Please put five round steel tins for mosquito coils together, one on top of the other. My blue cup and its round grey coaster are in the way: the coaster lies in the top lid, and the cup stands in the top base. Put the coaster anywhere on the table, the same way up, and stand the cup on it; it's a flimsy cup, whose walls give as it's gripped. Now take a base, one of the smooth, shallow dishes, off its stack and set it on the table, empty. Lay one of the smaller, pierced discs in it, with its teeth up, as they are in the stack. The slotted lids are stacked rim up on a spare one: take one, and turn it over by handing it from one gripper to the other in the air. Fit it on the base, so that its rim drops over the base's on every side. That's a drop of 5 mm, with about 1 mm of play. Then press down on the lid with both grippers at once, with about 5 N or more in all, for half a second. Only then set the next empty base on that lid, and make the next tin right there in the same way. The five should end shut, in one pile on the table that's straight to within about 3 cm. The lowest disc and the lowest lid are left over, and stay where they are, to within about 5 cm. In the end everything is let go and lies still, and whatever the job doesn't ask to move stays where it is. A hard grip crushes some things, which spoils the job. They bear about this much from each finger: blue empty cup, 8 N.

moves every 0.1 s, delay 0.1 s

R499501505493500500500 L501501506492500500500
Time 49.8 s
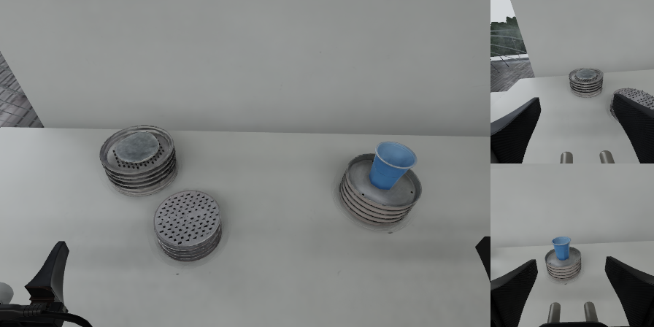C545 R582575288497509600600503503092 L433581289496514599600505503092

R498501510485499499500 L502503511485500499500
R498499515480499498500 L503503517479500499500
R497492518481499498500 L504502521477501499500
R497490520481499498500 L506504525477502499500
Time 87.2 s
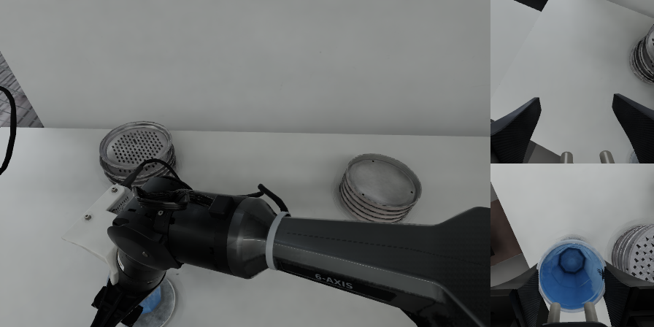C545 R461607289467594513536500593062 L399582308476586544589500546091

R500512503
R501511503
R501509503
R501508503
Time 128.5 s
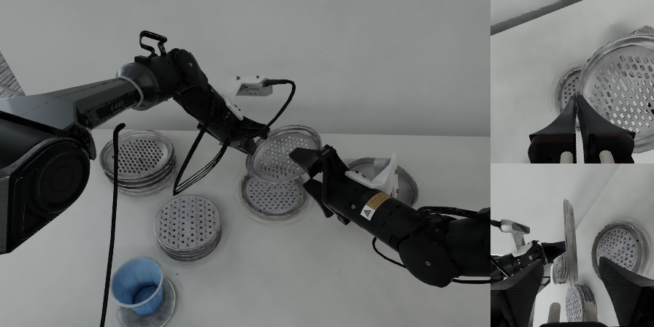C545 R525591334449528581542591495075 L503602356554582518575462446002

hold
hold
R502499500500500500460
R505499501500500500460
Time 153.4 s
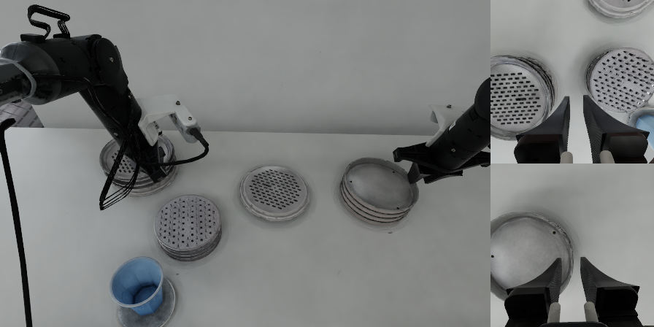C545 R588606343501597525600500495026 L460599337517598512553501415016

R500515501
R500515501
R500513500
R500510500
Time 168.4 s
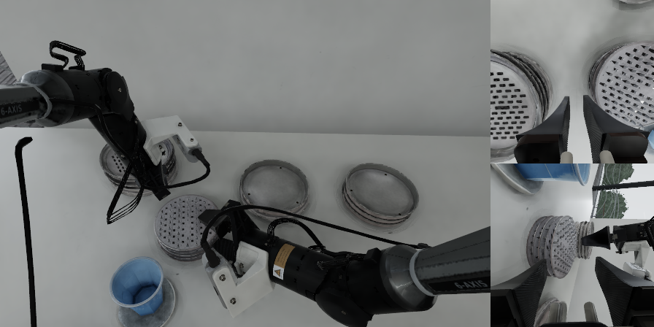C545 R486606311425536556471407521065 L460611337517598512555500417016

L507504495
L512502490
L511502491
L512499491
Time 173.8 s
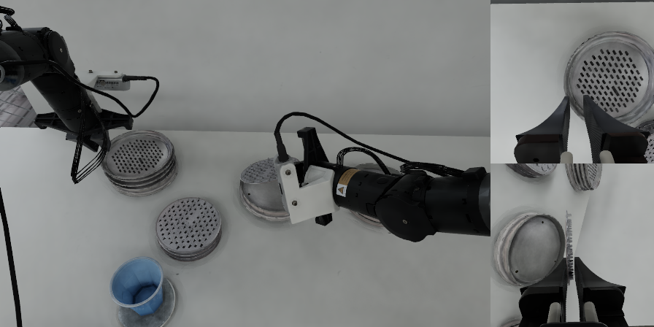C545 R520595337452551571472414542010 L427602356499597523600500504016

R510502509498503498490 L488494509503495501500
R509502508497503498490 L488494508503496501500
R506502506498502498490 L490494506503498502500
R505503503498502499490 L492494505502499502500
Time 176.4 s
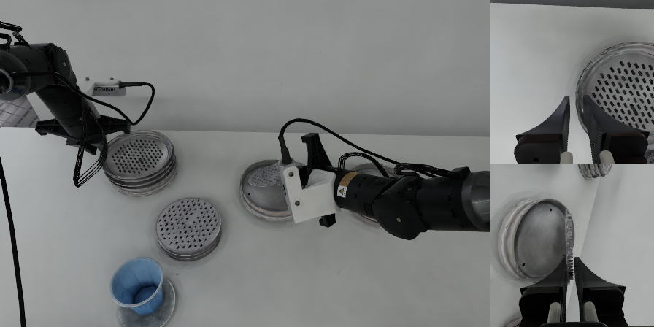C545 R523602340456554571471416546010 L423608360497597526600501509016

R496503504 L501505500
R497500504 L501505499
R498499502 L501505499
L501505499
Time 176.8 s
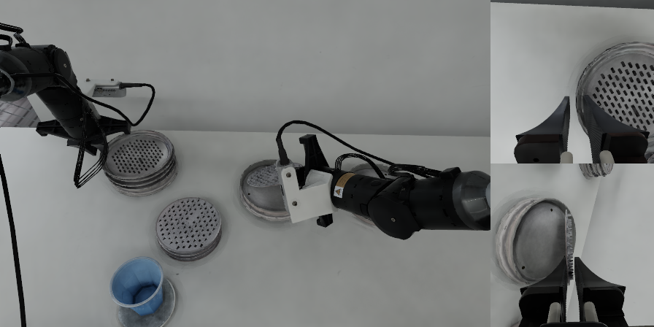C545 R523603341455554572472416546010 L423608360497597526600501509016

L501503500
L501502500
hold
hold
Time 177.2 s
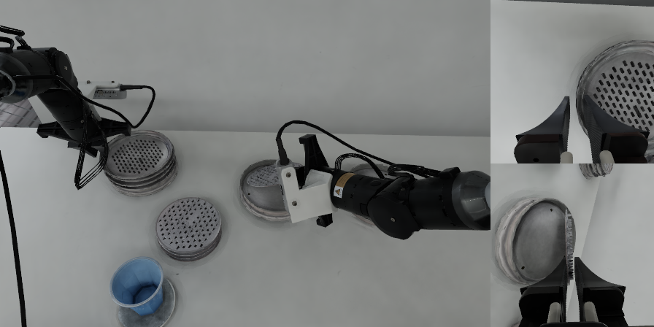C545 R523603341455554572472416545010 L423609360497597525600501509016

hold
R499499499500499500540 L501500500500500500484
R499499499500499500540 L501500500500500500484
R500499500500500500540
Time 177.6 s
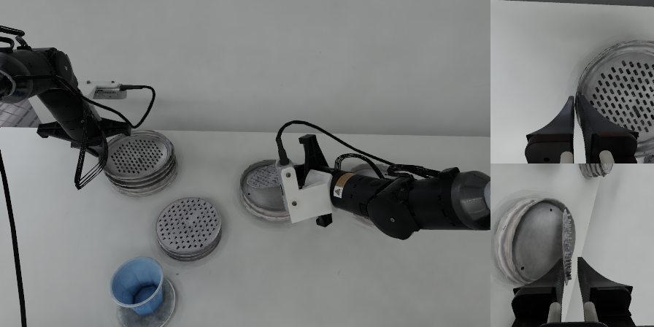C545 R522603341455553572472415545045 L423609360497597526600501509002

R500499500500500500538
R500499500500500500523
R500499500500500500510
hold
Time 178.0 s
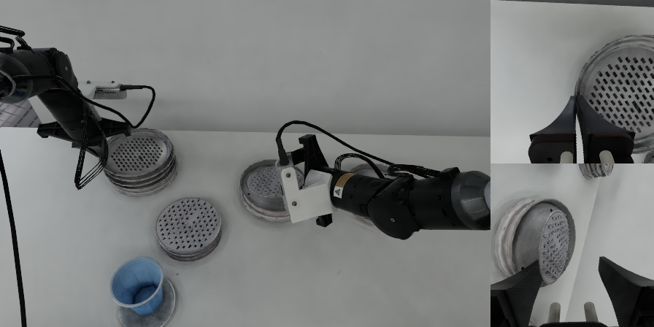C545 R522603341455553572472415545075 L423609360497597526600501509002

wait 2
R499501501497500498500
R498503502495500497500
R498505503493500495500 L500493499
R497507502492500494500 L500486499
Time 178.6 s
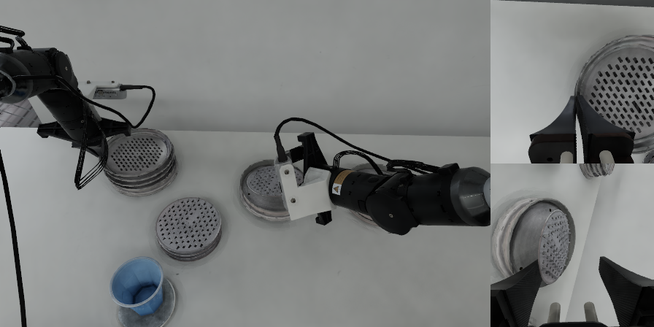C545 R522602342456556570470417548075 L423609360497597526600501509001

R506506488493500495500 L514481499501503498500
R515506474495499497500 L528476499502506497500
R520504465497499498500 L536474499504508496500
R518496469502499501500 L544477500504511495500
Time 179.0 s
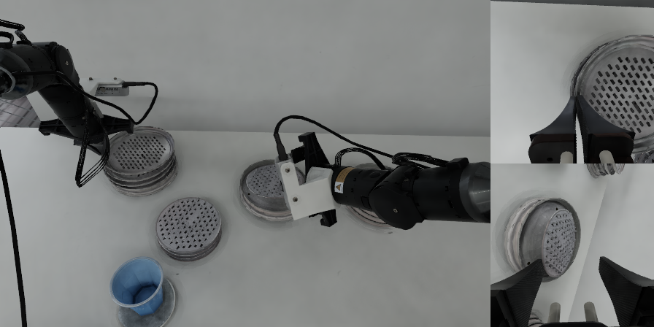C545 R525603337458561567467421552075 L429605359500597526600499506001

R513488477507500504500 L546482499504512494500
R510482484511500507500 L548488498503513494500
R507487490508500505500 L535492498502510496500
R505490492508500505500 L535492498502510496500
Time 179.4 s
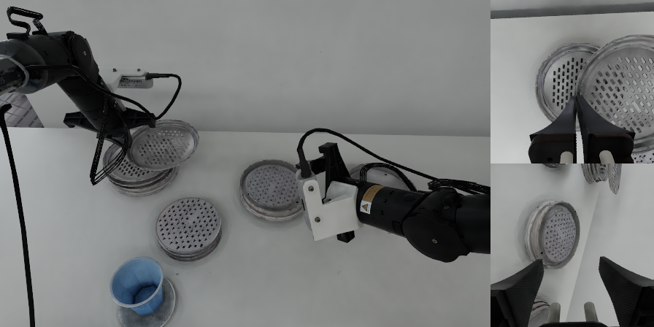C545 R529597330454552572472415544075 L443602359509596528600493493001

R504492492509500506500 L538490499503510495500
R504492491511501507500 L545489499504512494500
R503494494508501506500 L536490499504509495500
R503492494509501506500 L537490499504510495500
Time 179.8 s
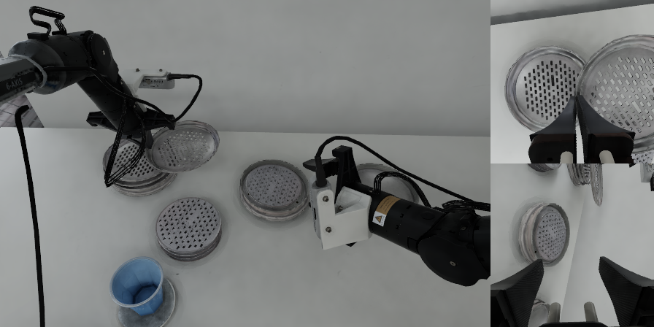C545 R530594328451540577480408535075 L455601358516595528598489482001

R502490492510500506500 L539489500505510495500
R503489489512500507500 L545488501505512494500
R502492492509500505500 L536489502505509495500
R501491492510500505500 L538488502505509494500
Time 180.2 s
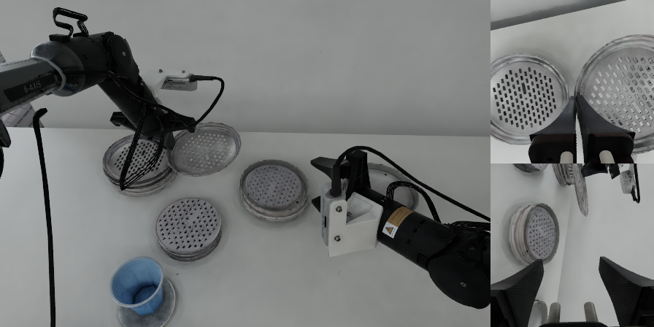C545 R531590326449529581486404525075 L465600357522594527595485472001

R502490491511500505500 L541487503506510493500
R502489489512500506500 L546486503506511492500
R502495492509500504500 L537488503505509494500
R501500496497502514500 L538489503505509494500
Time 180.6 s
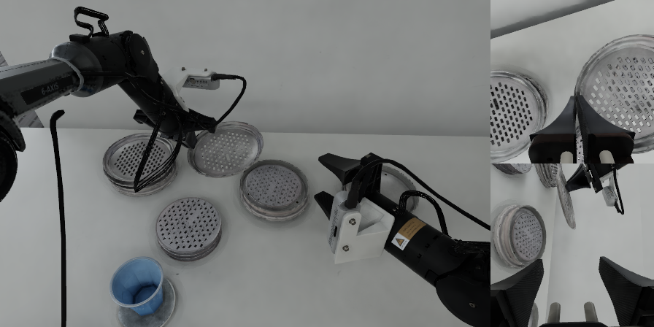C545 R531585324447515584493401514075 L476598356530591528591482462001

R500504498486503524500 L541490503506509493500
R499506499478504533500 L548488503506510492500
R499507498482503526500 L539489503505508493500
R499507499481503527500 L539488503505508492500
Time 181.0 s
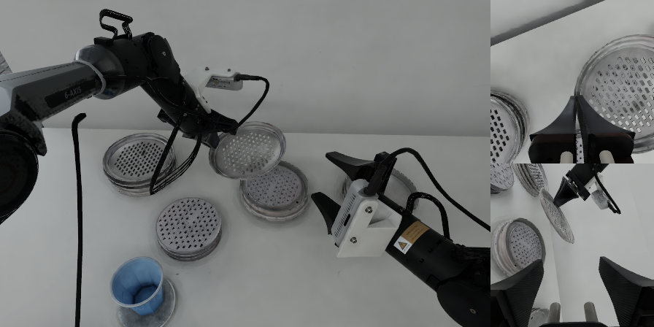C545 R532585324448514584521406528075 L488598356537589527586479453001

R499507499479504530500 L542487503506509492500
R499506499478504534500 L545486503507509491500
R499506498482503527500 L539486502506508492500
R499505499477504535500 L526487502504505494500
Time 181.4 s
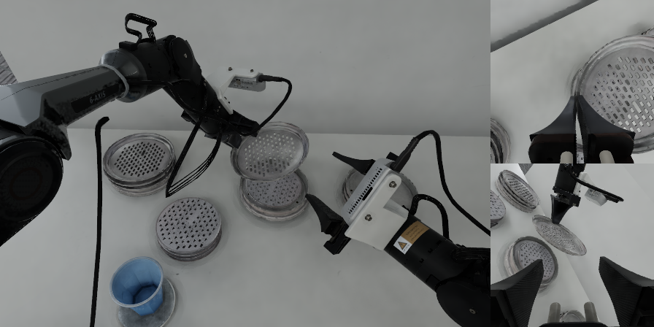C545 R532585324448514584551426544075 L499597355544586526580476445001

R499506498471505545500 L514488504503502495500
R499506498464506555500 L508488504503500496500
R499506499462506558500 L507489503503500496500
R499506499462506559500 L506489503503500496500
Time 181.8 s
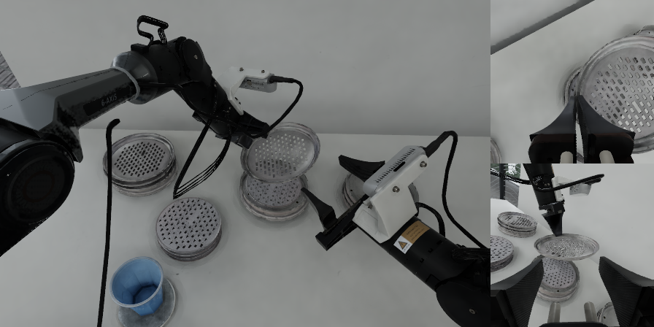C545 R532585324448514584582481554075 L501597355545585526579476443001

R499505498462506559500 L506489503503500496500
R500505499462507559500 L505490503502500497500
R500506499461507559500 L503492502
R500505499461507559500 L502493501
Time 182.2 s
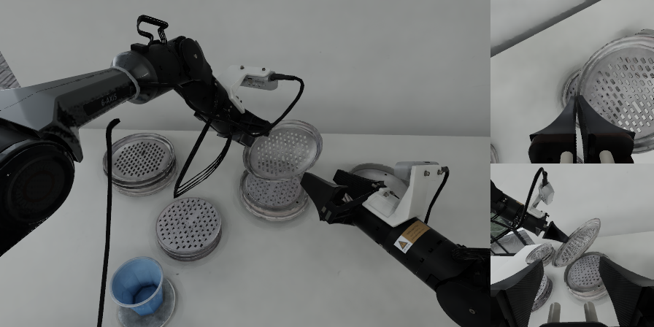C545 R531585323447514584574556537075 L502596356547584527578475443001

R500506499462507559500 L501496500
R495507507474505540500 L501496500
R492507513486503520500 L500497500
R489507516496500506500
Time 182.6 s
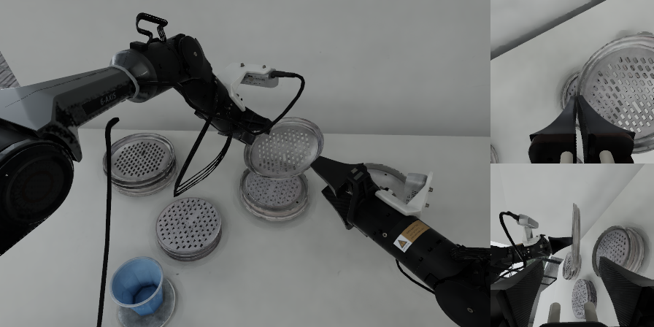C545 R530585326447513584535593507075 L503595356548583528578474443001

R491506512
R492508510
R492506509
R492505509
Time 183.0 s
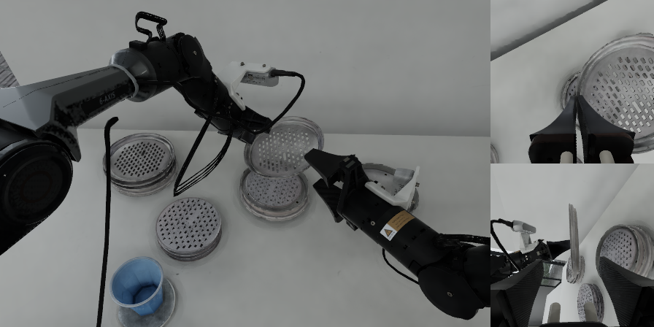C545 R529586329448513584534594507075 L503595356548583528578475443001

R492506508
R493508508
R493508507
R493507507
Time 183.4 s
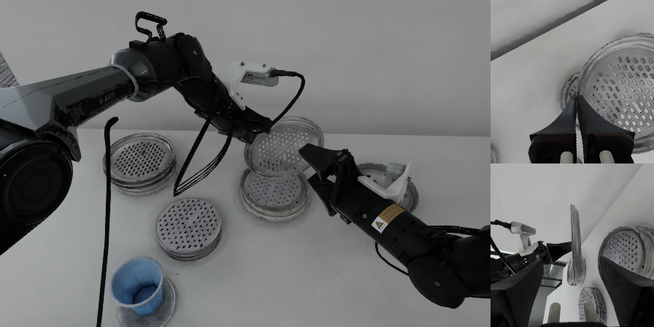C545 R527586332448513584534594507075 L503595356548583528578475443001

R495506505
R496506502
R497506501
R497506500
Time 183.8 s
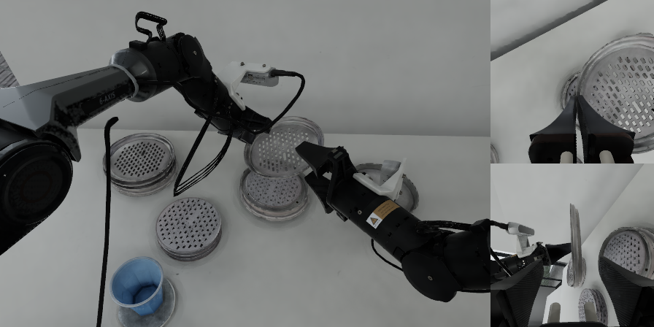C545 R526586333448513584534594506075 L503595356548583528578475443001

R497506500
R497505500
R498504500
R498502500
R498501499
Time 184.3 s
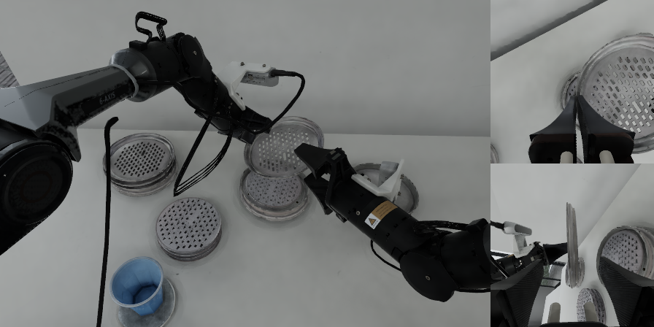C545 R526588333448514584535594506075 L503595356548583528578475443001

hold
hold
hold
R500500501500500499460
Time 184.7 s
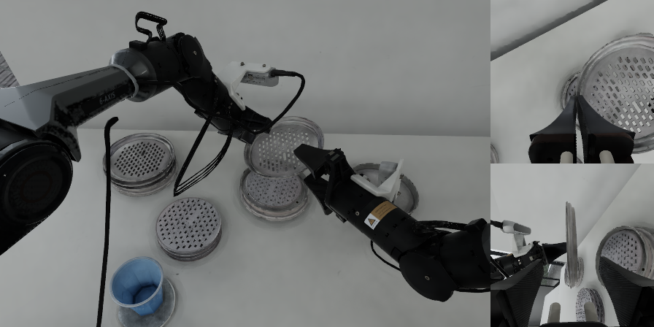C545 R526588333447514584535593506069 L503595356548583528578475443001

R502501502500500499460
R502500502500500500460
R502500501500500500460
R502500501500501500470
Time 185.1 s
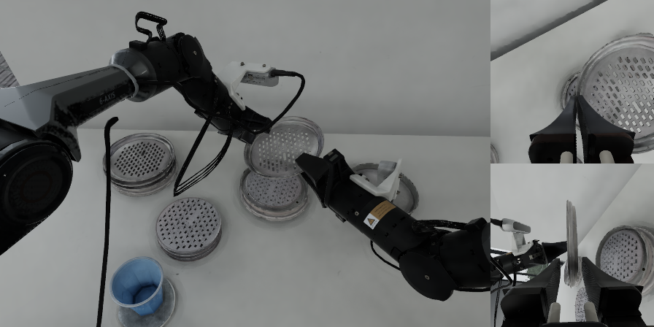C545 R526588333447515583536593507012 L502594356548583528578475443002

R502500502500501501488
R502499501500501501489
R502499501500501501489
R502499501
R502499501
R502499501
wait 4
L500500500500500500516
L500500500500500500516
L500500500500500500511
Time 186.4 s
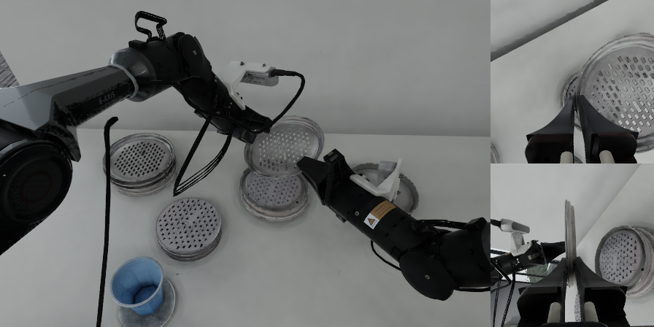C545 R526588333447515584536593506012 L502594356548583528578475443015

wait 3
L498495500
L495489499
L483488505
L470491513
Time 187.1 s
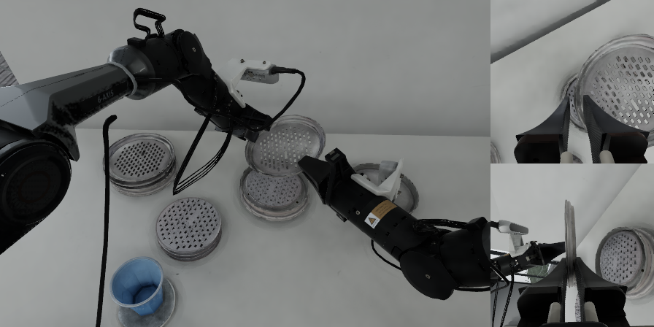C545 R526588333447514584536593506012 L502592357548583528578475442016

L468496515
L479500509
L492506502
R499500500512498480490 L499508498497502501500
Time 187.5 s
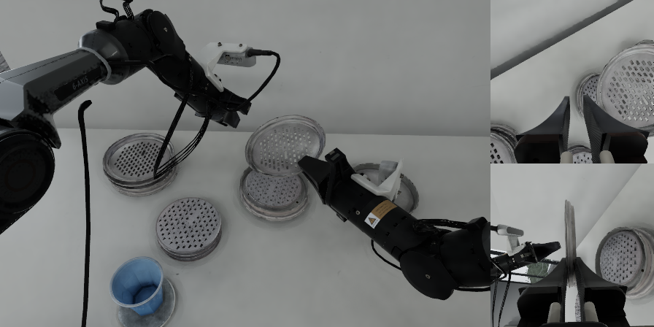C545 R526588333447514584536593506012 L493588361548582531579476443016

R499500500525496461490 L501508497
R500500500534494446490 L501507498
R500500500537493441490 L501507498
R500500500538493440490 L501506498
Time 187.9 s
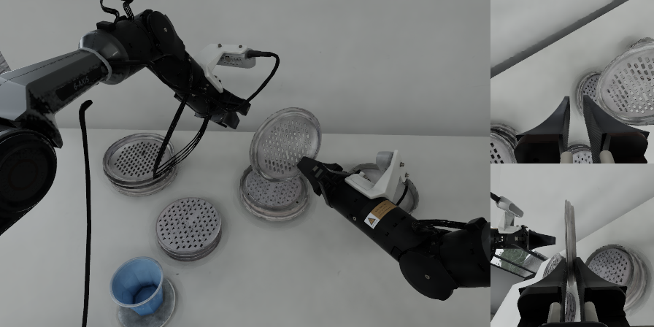C545 R526588333448515584577552538012 L493590361548583529578475443016

R499500500538493440490 L501504499
R499500499538492439490
R498500499538492439490
R498500499538492439490
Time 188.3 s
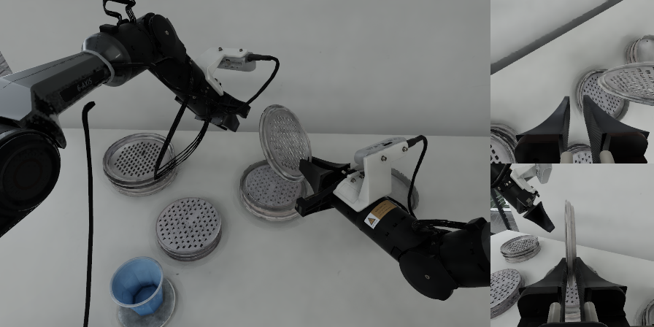C545 R527588334449514585584485553012 L493591361547584528578475443016

R498501499538492439490
R498501499537492440490 L505506505503505502500
R498502498537492440490 L510513510506510505500
R498502498537493440490 L514519513507514508500
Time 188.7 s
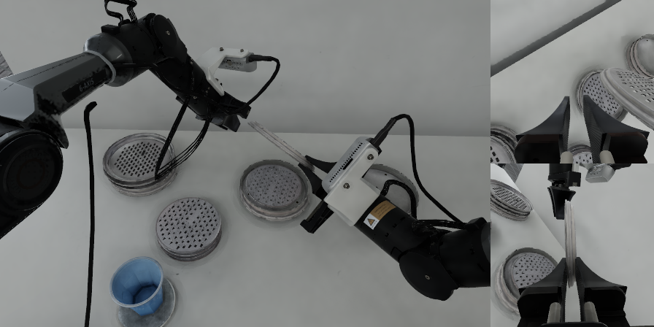C545 R526587334449513585536414535012 L495593363548584527574478437016

R498503499536493439490 L515522514508516509500
R497512499521494457490 L512521514508515510500
R496519500506496475490 L509517512508513509500
R495523501495498488490 L507512511507511507500
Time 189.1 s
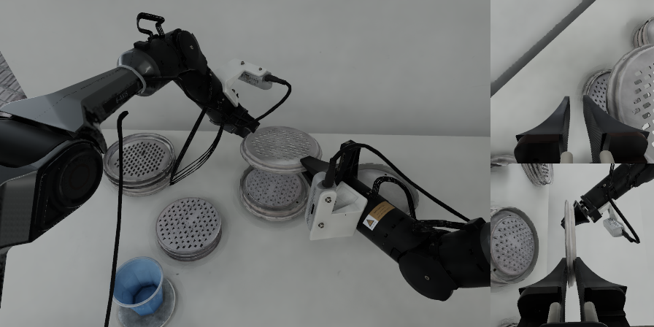C545 R526589333448516584493401514012 L500600366545585526565488425016

R496517501494499494490 L503505507505507505500
R496513502495500496490 L502503506504505504500
R497512502495500497490 L502502505504505504500
R497512502495500498490 L502502506505505503500
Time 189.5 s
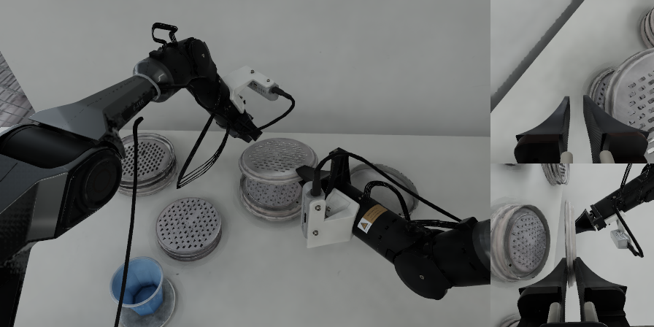C545 R525594333448523582487403519012 L502603369544586525559494419016

R498512502495500498490 L502502505504505503500
R498512502495500498490 L502501505504504503500
R497512502495500498490 L502500506505504503500
R497510502495500498490 L501500505504504503500
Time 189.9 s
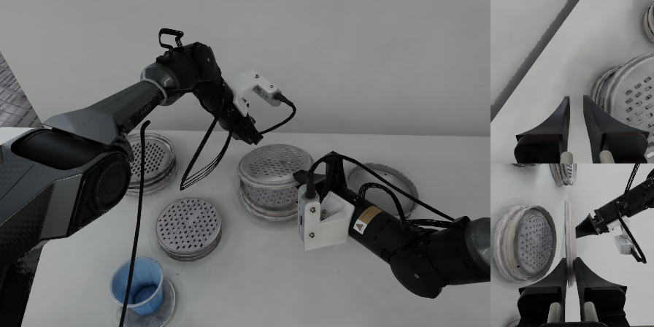C545 R525597333449526582485404522012 L503606370543586525555497417016

R498507502496500499490 L500498504504502503500
R499504502497501499490 L499496503503501502500
R499503501 L498494502
R499503501 L498493502
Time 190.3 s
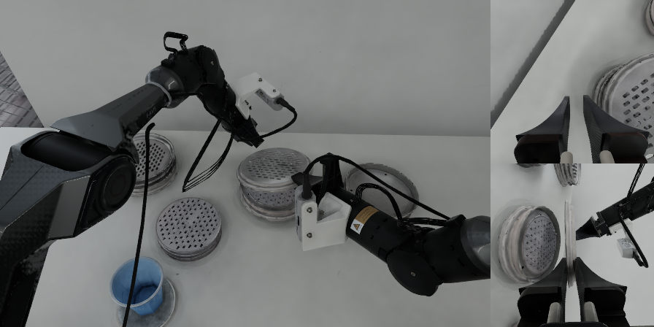C545 R524598333449529581484404524012 L504607370543587525553499415016

R500502501 L498494502
R500502501 L498494502
L498494502
L499494502
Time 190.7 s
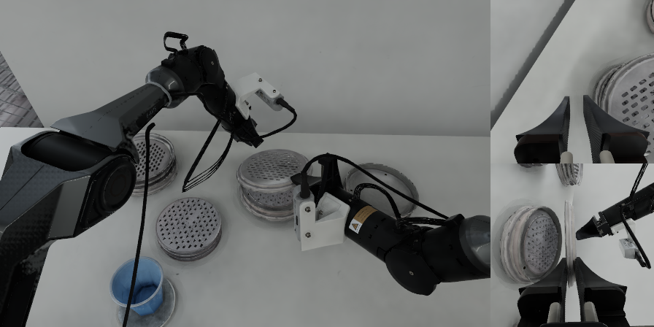C545 R524599334449530581483405525012 L503607370542587526553499415016

L500494501
L500495501
L500496501
L500498501
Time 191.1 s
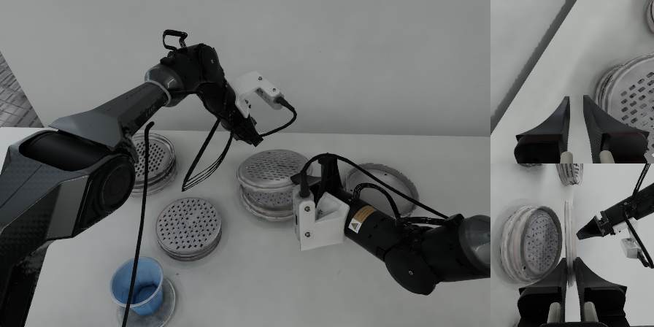C545 R524599334450530581483405525012 L503605370542587527553500415016

hold
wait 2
R500503502501500501490 L502510498
R499505503 L503517496
R499505504502499502490 L504522494
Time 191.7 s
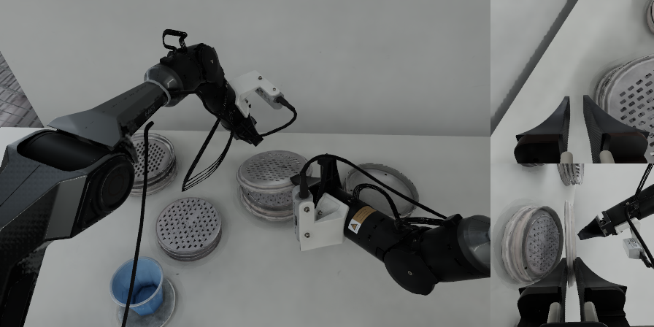C545 R524601334450531581483405526012 L503608370541587527553501415016

R498501504503499503490 L504521494
R499498503504500503490 L504513496
R499498502503500502490 L502509498
R500498502503500502490 L501508499
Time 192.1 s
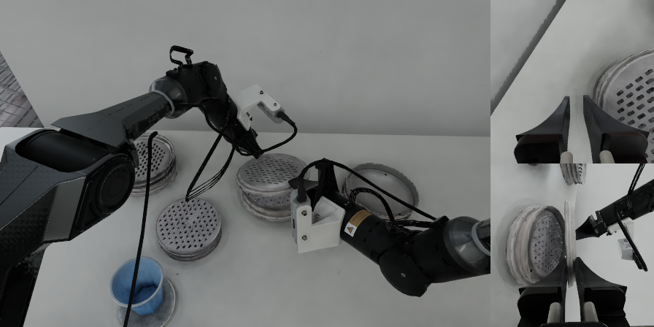C545 R524603334449529581484404525012 L504612369541587527553501415016

R500498501 L501510499
R500498501 L501511499
R500497501 L501510499
R500499501 L501509498
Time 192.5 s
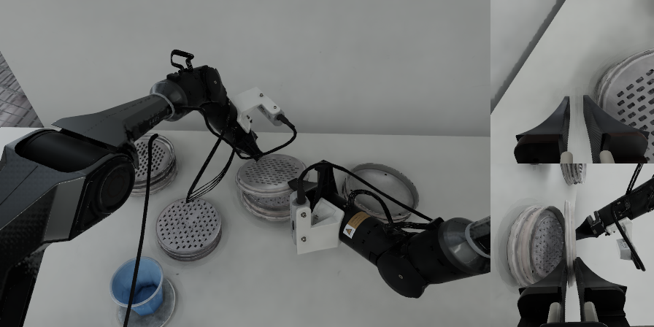C545 R523604335449529581485404525012 L504614369542586528553502415016

R500501501 L501508498
L501508497
R500498500 L501507497
R500496500 L501507497
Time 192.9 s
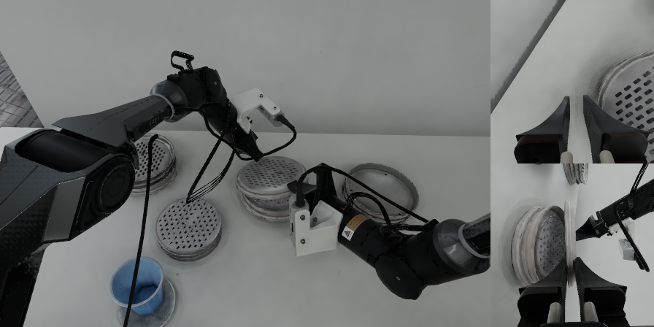C545 R523605335449529581485404525012 L504614369542586528553502415016

R500495500 L500506498
R500495500 L500505499
R500495500 L500504499
R500496500 L500502500
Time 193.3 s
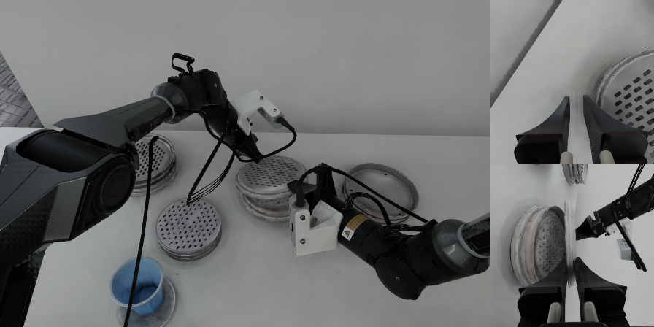C545 R523604335449528581485404523012 L504615368542587527553501415016

R501497500
hold
hold
hold
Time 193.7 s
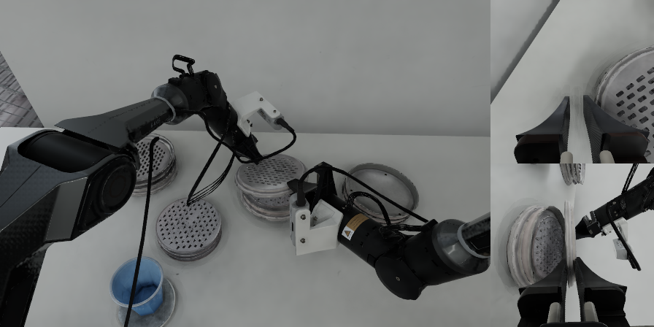C545 R523604335449527582486404523012 L504616368542587527553501415016

R501500500500500500540
R501500500500500500540
R500500500500500499540
R500501499499499499520
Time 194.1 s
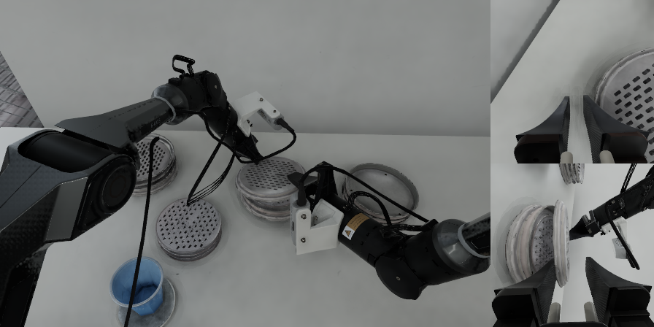C545 R524604335449527582486404523054 L504616368542587527553501415016

R500501499499499499506
hold
R500503499
R500503499
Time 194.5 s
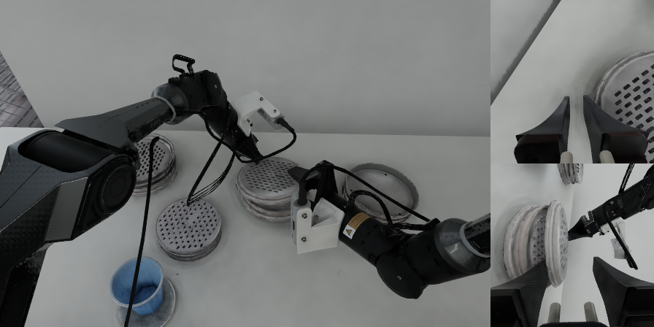C545 R523603335449527582486404522059 L504615369542586527553501415016

R500502499 L501500497
L502500496
L503501494
L503500494
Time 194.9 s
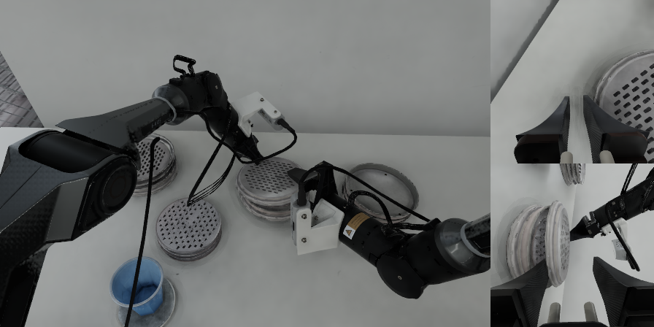C545 R523604335449527581485404523059 L505616368542587526553500415016

L503498494
L504497494
R503499495 L503497495
R507499490 L502497497
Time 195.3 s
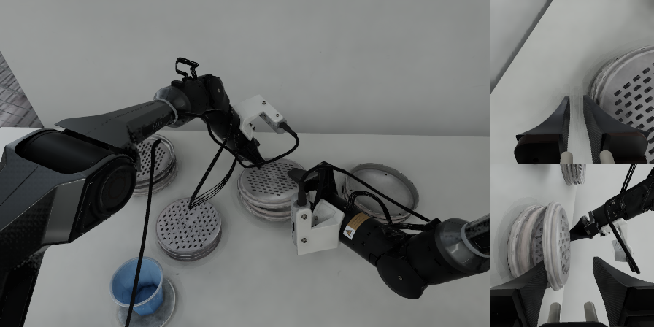C545 R524604334449528581485404524059 L506616366542587526552501415016

R509498486 L501497498
R509496485 L500497499
R509494486 L501497498
R509493486 L502497497
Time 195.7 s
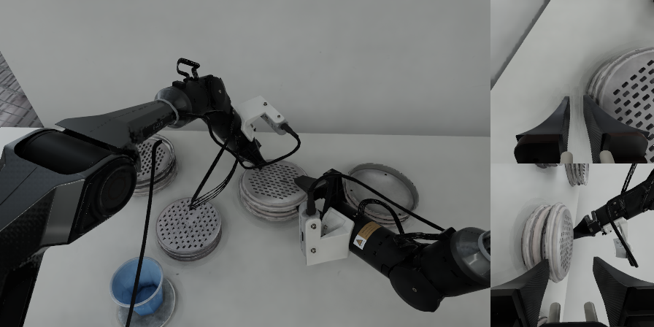C545 R527604329449529581484404525059 L506617365542587526552501415016

R506495491 L503497496
R502497496 L503498496
R499493501499500500500 L503498497
R497488502497500498500 L502498498
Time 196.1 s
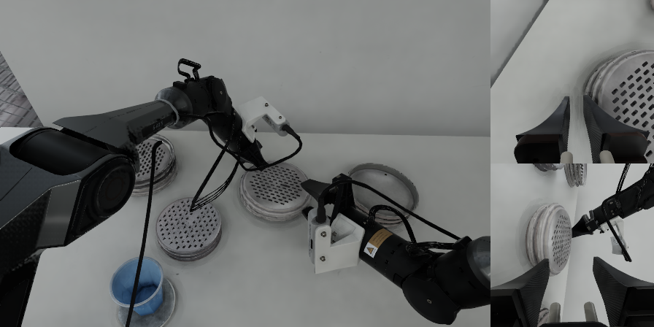C545 R529602327449528581485404524059 L507616364542587527552501415016

R496492503493500496500 L500487500
R495499504491500494500 L499477501
R495504503491500495500 L498472501
R496505502494500496500 L500477496
